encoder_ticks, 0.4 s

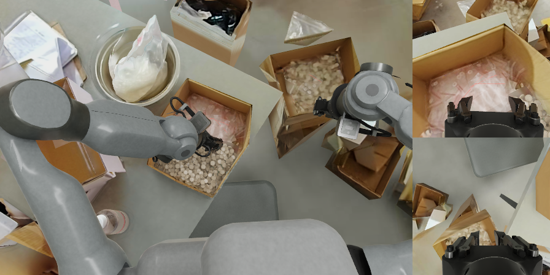R joints 87 23 -123 122 -4 27 -67, 381 -287 192, 15 0 -99, 25 97 4, 29. L joints 129 72 -66 -117 -123 10 -25, 379 -3 58, 27 -33 -90, -78 -63 0, 68. Camera 120 30 1228, 20 -1 -98, -6 -100 0
3042,2310,646,3435,2004,2358,1280,29,3518,2864,1297,716,654,2165,1760,68

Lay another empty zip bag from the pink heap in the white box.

3057,2323,625,3435,2006,2356,1295,28,3543,2856,1287,723,668,2174,1751,48
